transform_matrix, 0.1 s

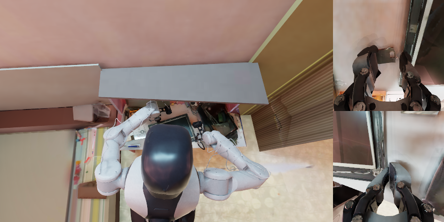R 305 -245 10, 19 25 -95, 34 -92 -18, 0. L 434 72 14, 1 -12 -99, -93 -36 3, 36. Camera 50 -12 1342, 33 2 -95, 5 -100 0
right matrix: 0.922 0.336 0.193 0.305 0.284 -0.925 0.254 -0.245 0.264 -0.179 -0.948 0.010; gripper: 0.000
left matrix: 0.362 -0.932 0.010 0.434 -0.925 -0.361 -0.120 0.072 0.115 0.034 -0.993 0.014; gripper: 0.036

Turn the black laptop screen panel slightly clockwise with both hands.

left matrix: 0.410 -0.912 0.024 0.436 -0.906 -0.410 -0.101 0.073 0.102 0.020 -0.995 0.017; gripper: 0.037
